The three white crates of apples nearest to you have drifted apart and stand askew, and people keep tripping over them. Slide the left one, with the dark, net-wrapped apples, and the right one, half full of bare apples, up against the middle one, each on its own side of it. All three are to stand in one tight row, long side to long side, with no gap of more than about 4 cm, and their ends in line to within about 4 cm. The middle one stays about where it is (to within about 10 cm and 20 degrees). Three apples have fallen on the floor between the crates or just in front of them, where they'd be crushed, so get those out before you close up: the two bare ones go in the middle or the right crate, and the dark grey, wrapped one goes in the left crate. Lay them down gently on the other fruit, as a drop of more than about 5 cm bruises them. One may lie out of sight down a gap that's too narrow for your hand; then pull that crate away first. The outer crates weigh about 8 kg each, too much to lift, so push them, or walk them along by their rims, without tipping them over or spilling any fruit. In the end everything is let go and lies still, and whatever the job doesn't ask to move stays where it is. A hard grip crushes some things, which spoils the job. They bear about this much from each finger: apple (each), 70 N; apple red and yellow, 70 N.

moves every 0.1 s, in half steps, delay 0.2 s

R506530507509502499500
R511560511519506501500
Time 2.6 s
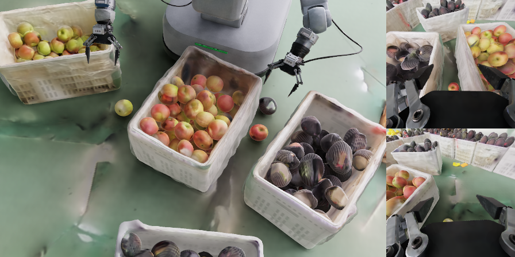C559 R423775482494559420400497505101e438730632 L587777456454558433418500557102e629737597

R516572513523506501500e458482476
R515546506514502502500e451466482
R511550509514502502500
R513566514520504500500
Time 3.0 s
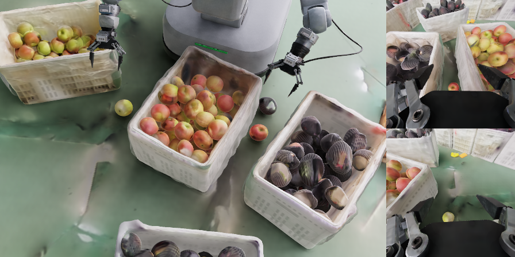C559 R425786484490569428400495508101e433730628 L587777456454558433418500557102e629737597

R515574515524504499500e454488459
R510548508514502502500e450472464
R507548509514502502500
R513566516522504500500
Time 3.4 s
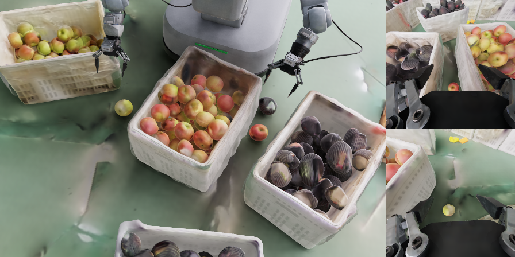C559 R427798486488577438401493510101e426727622 L587777456454558433418500557102e629737597

R513574516524502499500e447480436
R507548509517500501500e456476451
R502548512516502503500
R509562515520502500500
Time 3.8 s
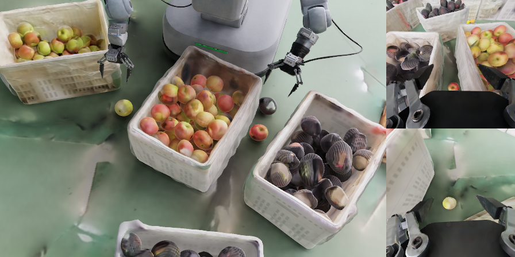C559 R430810489487585450401492511101e418725613 L587777456454558433418500557102e629737597

R514574519523500497500e468494437
R503548512515500500500e473488452
R500546511511502500500
R506562516510504498500
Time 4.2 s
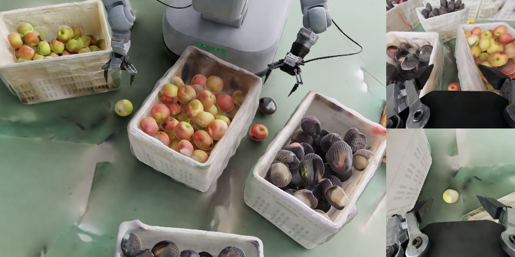C559 R432822492488591461401492511101e414725604 L587777456454558433418500557102e629737597

R510572522512504498500
R506552518509504499500e496508474
R504540510503504499500e489494480
R499536508496504500500
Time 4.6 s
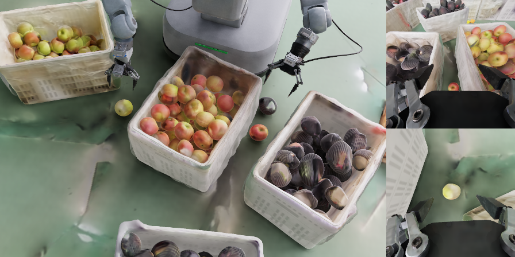C559 R435834495489594468401493513101e414729600 L587777456454558433418500557102e629737597

R503538514496504500500
R506532516498504499500
R506526511e493494486
R503520508500504500500e488488482
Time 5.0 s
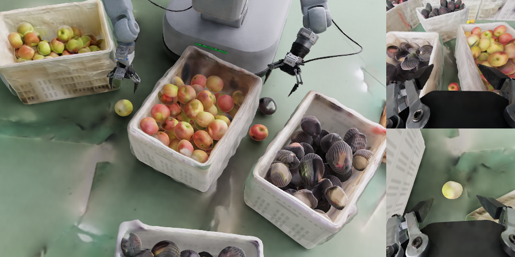C559 R435840497488593465402493516101e414728598 L587777456454558433418500557102e629737597

R496516505
R500516504498502499500
R500516504
R501516507498502499500
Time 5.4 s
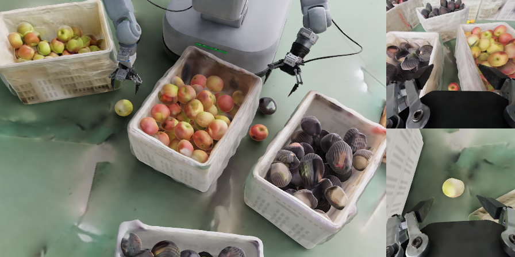C559 R435843497487593464402494518101e413728597 L587777456454558433418500557102e629737597

R502512505
R502508505e493494491
Re492492488
R496500500
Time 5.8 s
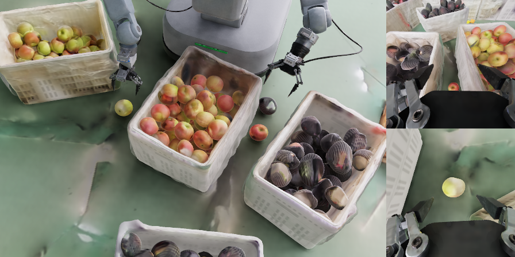C559 R436845498488592464402495519101e413728597 L587777456454558433418500557102e629737597

hold
hold
hold
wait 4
R495526487
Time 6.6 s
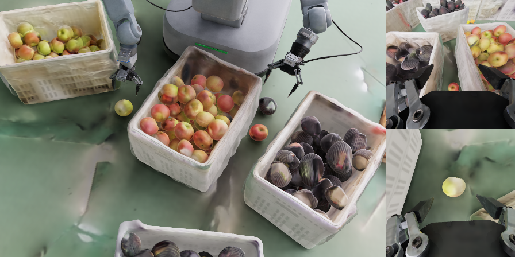C559 R436845498487592464402494519101e413729595 L587777456454558433418500557102e629737597

R491550475
R491560475
R489552480
R490542483
R493524491
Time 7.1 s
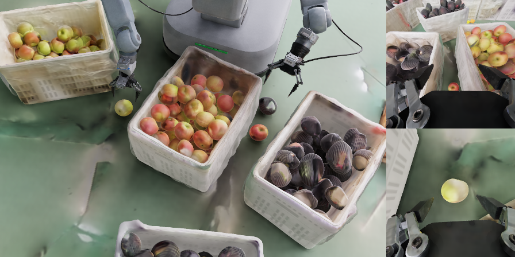C559 R434855494488592464402494519101e415734592 L587777456454558433418500557102e629737597

R497520492
R499522491e500506478
R499522491e499504478
R497516492
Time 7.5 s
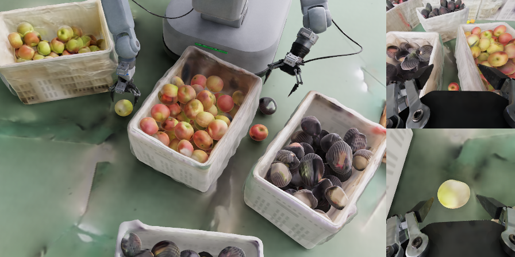C559 R433860491487592464402494520101e417738589 L587777456454558433418500557102e629737597

R500514494
R502514494
R500516494
R499514493
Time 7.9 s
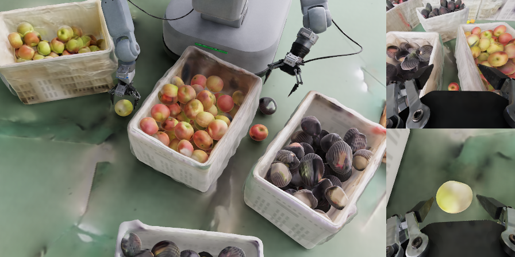C559 R433863490487592464402494519101e417739586 L587777456454558433418500557102e629737597

R500508494500500500460
R501502498500500500460
R504500500500500500460
R503500499500500500460
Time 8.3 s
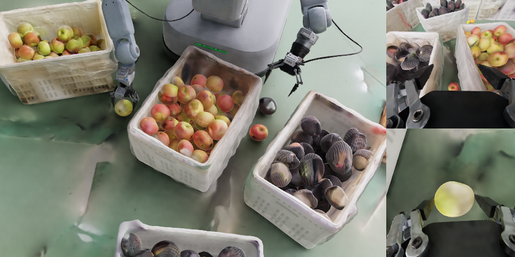C559 R432865490487592464402494520083e418740585 L587777456454558433418500557102e629737597

R503500499500500500460e496496494
R504500500500500500460
R504500500
hold
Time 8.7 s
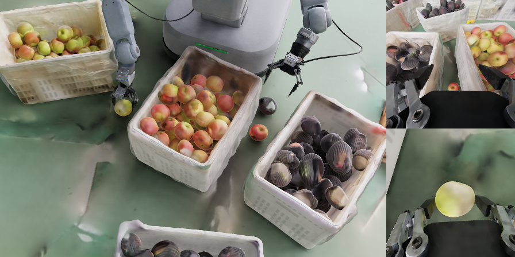C559 R432865490487592464402494520083e417739585 L587777456454558433418500557102e629737597

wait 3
R505454509
R506408518
R498380514
R500376511
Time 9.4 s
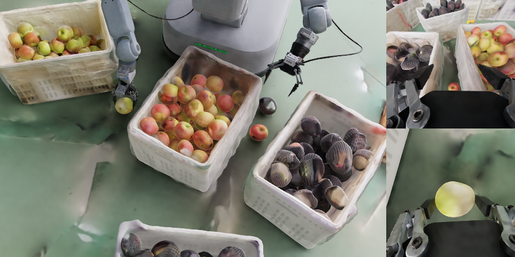C559 R433857493487593465402494520083e415734588 L587777456454558433418500557102e629737597

R496378516
R489378515
R480380516
R476382516
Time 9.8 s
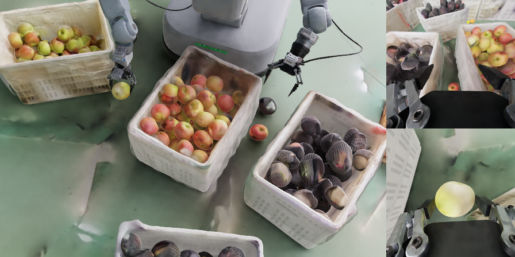C559 R431834497487593465402494520083e408717595 L587777456454558433418500557102e629737597

R464384518
R458386517
R445390516
R439394520
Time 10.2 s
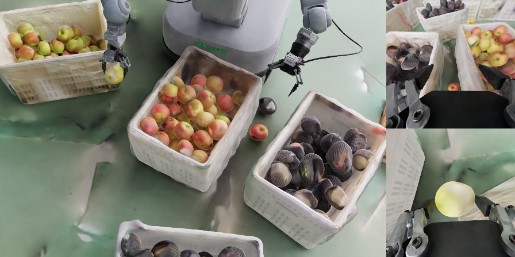C559 R425811502488593465402495520083e404694601 L587777456454558433418500557102e629737597

R431402530
R427410539
R433436546
R441458547501502503490e537396500
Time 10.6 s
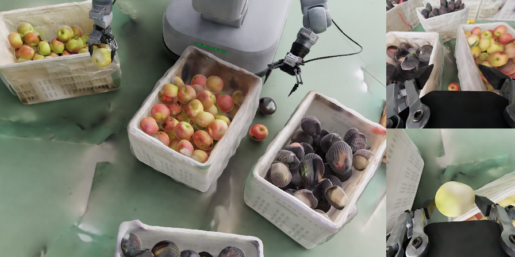C559 R413792508488593464402495519083e408668605 L587777456454558433418500557102e629737597

R447466549e535410495
R458476532
R457488536500502504490
R455492546
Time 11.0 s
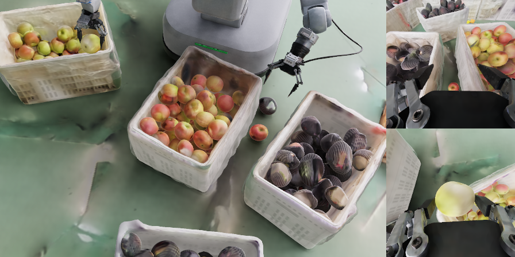C559 R404785517487593465402494520083e414649606 L587777456454558433418500557102e629737597

R440492559502504505490
R458494539
R460510533
R454524537
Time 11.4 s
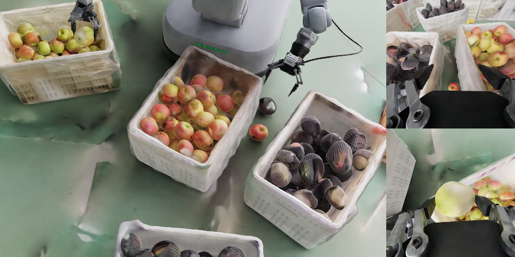C559 R397785526486593466402493521083e418644606 L587777456454558433418500557102e629737597

R441532553
R459520535
R462528529
R461544525
